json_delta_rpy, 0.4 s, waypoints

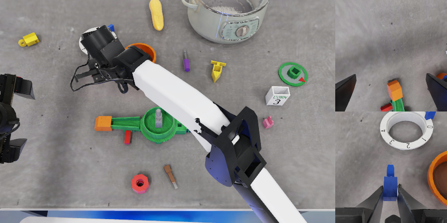R 448 174 95, 53 39 -75, 47 -87 -11, 16. L 258 301 162, 43 -2 -90, 90 -12 43, 87. Camera 4 -1 706, 46 0 -89, 3 -100 2

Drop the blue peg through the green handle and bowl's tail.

{"right": {"position": {"x": -16.7, "y": -27.8, "z": 36.9}, "rotation": {"roll": 9.5, "pitch": 13.3, "yaw": -10.0}, "grip": 0.00}, "left": {"position": {"x": 0.0, "y": 0.0, "z": -0.2}, "rotation": {"roll": 0.0, "pitch": 0.1, "yaw": 0.0}, "grip": 1.00}}
